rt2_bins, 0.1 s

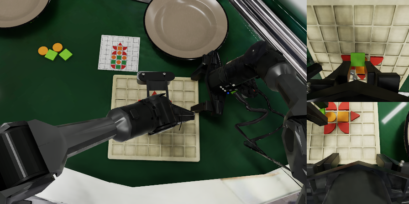R 368 -108 21, -5 51 -86, 100 10 0, 76. L 286 -19 36, 32 -4 -95, -10 99 -8, 24. Camera -7 -1 865, 37 0 -93, 12 -99 5

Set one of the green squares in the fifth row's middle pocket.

0 128 128 128 128 128 127 24 128 128 127 128 128 128 221
